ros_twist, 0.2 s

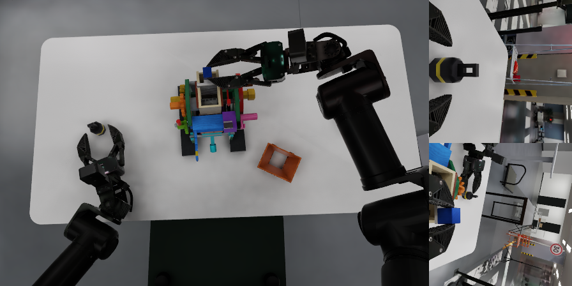R 555 -2 244, -1 97 -25, 98 6 18, 24. L 480 351 22, 91 34 -25, 35 -94 0, 70. Camera 284 -8 867, 17 1 -99, -3 -100 -1

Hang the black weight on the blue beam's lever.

right_twist: {linear: {x: -0.001, y: 0.002, z: -0.001}, angular: {x: 0.00, y: 0.00, z: 0.00}}
right_gripper: {position: 0.011}
left_twist: {linear: {x: -0.001, y: 0.000, z: -0.004}, angular: {x: -0.01, y: -0.01, z: -0.04}}
left_gripper: {position: 0.029}
